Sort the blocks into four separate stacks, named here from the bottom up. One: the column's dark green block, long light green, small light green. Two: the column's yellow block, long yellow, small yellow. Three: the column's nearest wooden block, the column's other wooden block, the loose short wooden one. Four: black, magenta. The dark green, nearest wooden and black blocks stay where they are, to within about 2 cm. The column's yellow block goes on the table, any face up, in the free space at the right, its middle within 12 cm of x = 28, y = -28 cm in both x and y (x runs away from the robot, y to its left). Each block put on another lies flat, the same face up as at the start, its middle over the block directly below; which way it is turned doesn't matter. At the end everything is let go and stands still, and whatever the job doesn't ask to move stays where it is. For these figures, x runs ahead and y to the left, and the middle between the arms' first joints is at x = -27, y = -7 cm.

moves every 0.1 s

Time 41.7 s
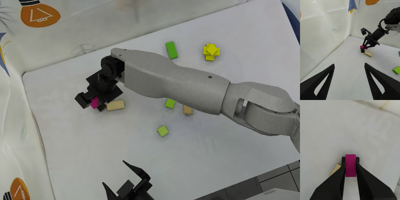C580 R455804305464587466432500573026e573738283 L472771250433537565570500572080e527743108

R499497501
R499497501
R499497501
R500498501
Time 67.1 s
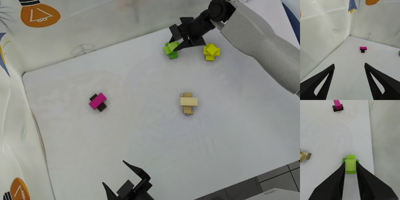C580 R517801351436572472460500591028e623749286 L472771250433537565570500572080e527743108

R499505501501500500527
R499502501501500500527
R500501501500500500524
R500501501500500500506
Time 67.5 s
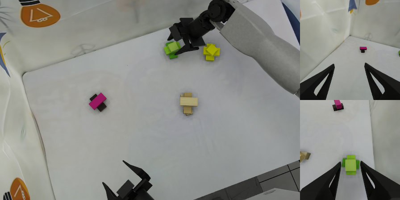C580 R517802351436572471459500591052e622749286 L472771250433537565570500572080e527743108

hold
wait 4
R500493500
R500485500
R505469503500500501500
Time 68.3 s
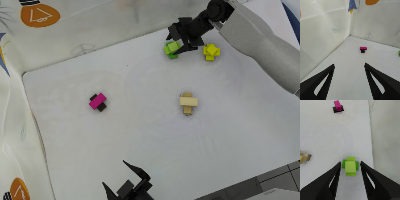C580 R515799350436572471459500591053e623749286 L472771250433537565570500572080e527743108

R509456505499500503500
R520460511498501505538
R528470516498502506538
R525487511498501504524
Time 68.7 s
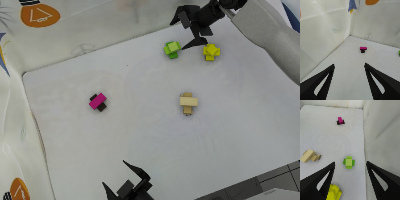C580 R521783355430566471460498592087e628747288 L472771250433537565570500572080e527743108

R519497504498500502506
R509502499
R502502497
R499500497
